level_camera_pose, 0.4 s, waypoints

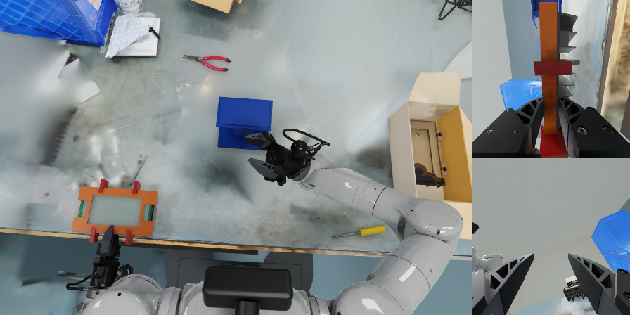R 29 718 248, -76 -65 4, -18 26 95, 60. L -370 977 91, 6 1 100, 0 100 -1, 24. Camera 1038, 0 95 31, 100 0 0
R507679312424435504482526595060 L407744273506501600500600499024

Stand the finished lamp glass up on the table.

R507679312425435504482526595060 L408747273506501600500600499000
